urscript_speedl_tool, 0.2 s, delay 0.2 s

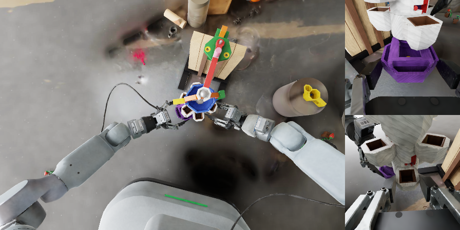R 100 804 78, -79 49 36, 41 0 91, 40. L 8 860 78, 87 35 35, 37 0 -93, 84. Camera 967, -5 100 7, 100 5 0

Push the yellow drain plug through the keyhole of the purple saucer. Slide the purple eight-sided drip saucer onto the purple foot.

speedl(in_tool([-0.003, 0.000, 0.001, 0.00, 0.00, 0.00]), a=5) # right
rq_move(255) # right
speedl(in_tool([0.005, 0.001, 0.014, 0.00, 0.00, 0.00]), a=5) # left
rq_move(147) # left
